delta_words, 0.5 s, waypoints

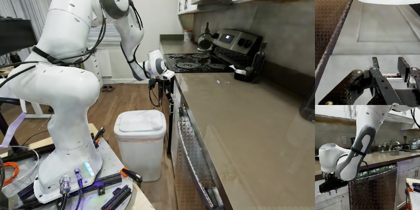R 91 483 937, 34 94 0, -2 1 100, 36. Camera 350, 0 49 87, 100 0 0

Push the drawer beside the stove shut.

R right 27 down 4 away 11 tipaway 1 ccw 1 open 1
